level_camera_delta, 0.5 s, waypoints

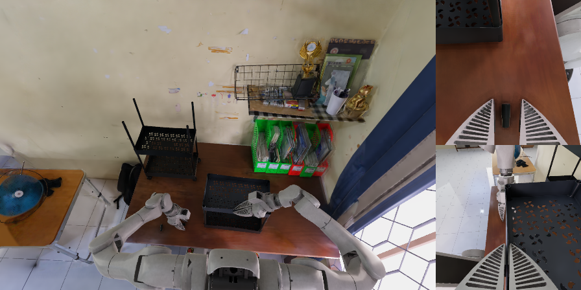R 114 1094 438, -71 71 7, 12 3 99, 4. L -181 1372 462, 26 97 -5, -17 0 -98, 43. Camera 1389, 1 78 62, 100 -2 0

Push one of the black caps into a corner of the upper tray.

R500503499500500500535 L498497504500499500462
